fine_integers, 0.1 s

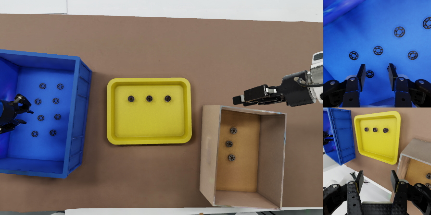R 518 -241 302, -13 64 -76, -3 -76 -65, 55. L 485 454 103, -7 -2 -100, 85 -52 -5, 40. Camera 457 2 862, 8 -4 -100, 0 -100 4
51767,-24105,30224,-24341,-269,1687,5458,48460,45431,10318,-27257,-15272,1175,4009

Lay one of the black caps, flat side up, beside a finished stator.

50715,-19140,30353,-22445,-518,1298,5396,48120,45549,7357,-25363,-18559,762,4000
